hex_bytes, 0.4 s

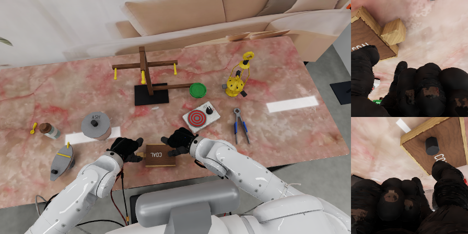R -23 826 236, -49 83 -25, 48 2 -88, 35, tips 7 -124 200, 5 -172 200, 8 -122 130, 21 -121 123, 31 -118 111. L -160 847 219, 51 86 -5, -12 13 98, 43, tips -15 117 191, -14 174 194, -1 122 125, 9 123 120, 18 125 100. Camera 914, 0 91 41, 100 0 0

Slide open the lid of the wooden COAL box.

7E18688647998A87C9A4A80080080080080080080080080080080080080080080080380580280080080090B800800800800800800800800800800800800800800800
